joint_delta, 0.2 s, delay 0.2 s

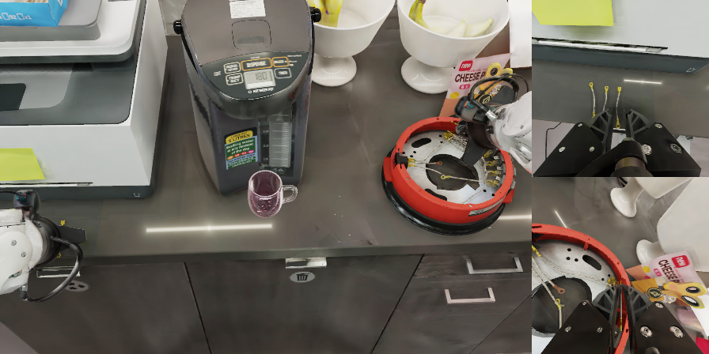R joints 24 -44 -57 -63 67 9 22, 657 -394 88, 66 8 -75, 67 -52 53, 0. L joints 12 -13 3 -106 -118 33 41, 484 358 34, 53 5 -84, 9 -100 0, 13. Camera 17 12 869, 57 -3 -82, -6 -100 0

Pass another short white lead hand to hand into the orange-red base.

R500501499499500500500500 L501500501502500500499501
